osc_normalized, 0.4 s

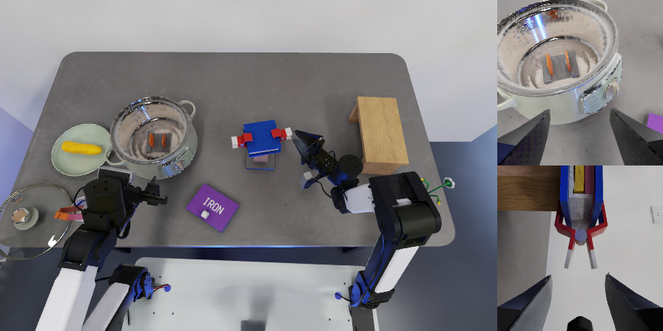R 426 -120 125, 73 69 -1, 1 1 100, 44. L 250 283 196, 79 -3 -61, -12 -99 -10, 50. Camera -2 10 855, 41 1 -91, 4 -100 0

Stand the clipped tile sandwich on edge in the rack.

[-0.190, -0.278, 0.031, 0.132, 0.143, -0.088, 0.00, 0.055, -0.333, -0.056, 0.433, -0.255, -0.497, -0.13]
